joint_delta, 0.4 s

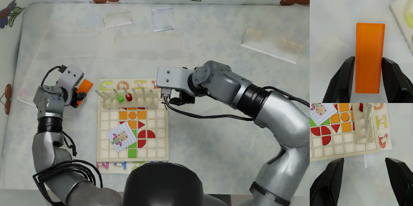R joints -112 -47 88 5 73 40 41, 289 17 158, -2 54 -84, 99 -8 -8, 49. L joints -53 65 -37 39 -24 41 -52, 310 323 18, 29 -17 -94, -50 -87 1, 32. Camera 132 -13 876, 17 10 -98, 4 -99 -10

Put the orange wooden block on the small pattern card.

R500500500500500500500501 L480556504427484566471468
